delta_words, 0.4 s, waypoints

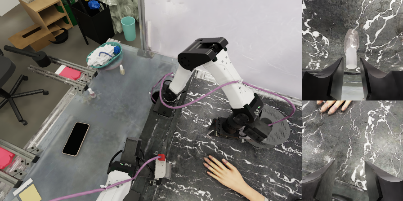R 64 698 72, 94 34 -7, -7 -2 -100, 46. L 273 716 244, -1 100 1, -23 1 -97, 26. Camera 778, -1 87 50, 100 1 0

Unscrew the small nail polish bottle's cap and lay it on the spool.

R right 0 tipaway 0 close 1 L left 2 down 4 away 2 tipaway 0 close 20
